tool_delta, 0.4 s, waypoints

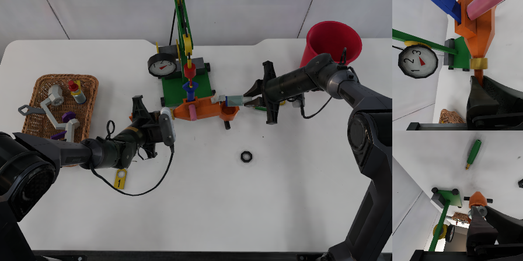R 135 737 439, -61 77 16, 1 21 -98, 19. L -120 754 395, 28 63 73, 18 71 -68, 16. Camera 853, -1 90 43, 100 2 0

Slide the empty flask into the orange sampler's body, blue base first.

R493502499499497500481 L500500500500500500484
